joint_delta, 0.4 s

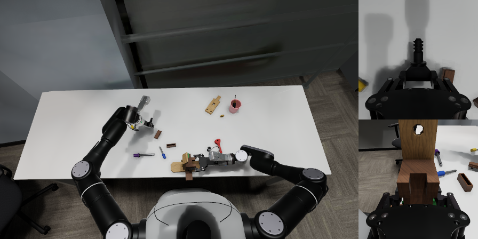R joints 62 57 -107 -97 54 -27 33, 304 -31 86, -1 97 -25, 100 1 0, 48. L joints -76 39 87 -68 -107 65 21, 549 216 61, 19 -19 -96, -32 -94 12, 37. Camera 59 29 1159, 43 0 -90, -5 -100 -2

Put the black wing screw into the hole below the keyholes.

R500500500500500500500457 L461536562421590524341463
